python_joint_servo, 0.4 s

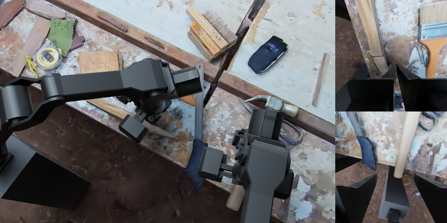R joints 18 95 80 -75 -1 0, 278 -215 133, 0 1 -100, 32 -95 -1, 68. L joints -41 124 101 -67 0 -127, 312 36 52, -1 0 -100, 100 -7 -1, 0. Camera 105 -142 1040, 22 15 -96, 56 -83 0
right.servo_j([0.319, 1.656, 1.403, -1.313, -0.013, -0.002])
right.gripper.move(0.068)
left.servo_j([-0.712, 2.162, 1.762, -1.178, 0.007, -2.220])
left.gripper.move(0.000)

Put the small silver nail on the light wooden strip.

left.servo_j([-0.695, 2.006, 1.550, -1.122, 0.011, -2.329])
